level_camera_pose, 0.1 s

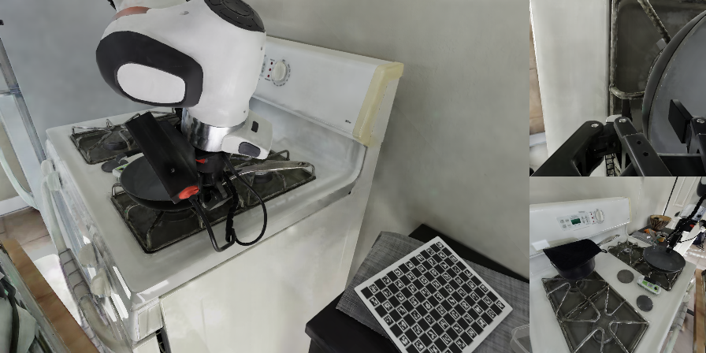R -112 340 470, -24 92 30, -60 -38 70, 40. Camera 409, 2 53 85, 100 -4 0
R472585367476592530440462570040

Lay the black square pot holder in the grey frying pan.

R472584367476593529440462570040
